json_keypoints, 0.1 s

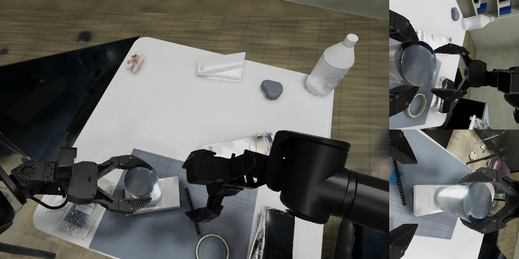R 316 83 114, -21 56 -80, 92 38 3, 108. L 299 165 158, 38 -82 -43, -91 -42 1, 76. Camera 172 10 759, 44 14 -89, 30 -95 0
{"right": {"points": [341.0, 15.7, 210.0, 257.1, 59.2, 112.3, 375.3, 107.7, 115.9]}, "left": {"points": [253.5, 263.9, 209.7, 255.3, 145.2, 158.7, 342.2, 185.4, 158.1]}}

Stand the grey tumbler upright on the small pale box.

{"right": {"points": [341.0, 15.8, 210.1, 257.0, 59.4, 112.5, 375.1, 107.9, 116.1]}, "left": {"points": [254.3, 263.8, 206.6, 275.3, 153.9, 155.5, 324.3, 176.7, 155.3]}}
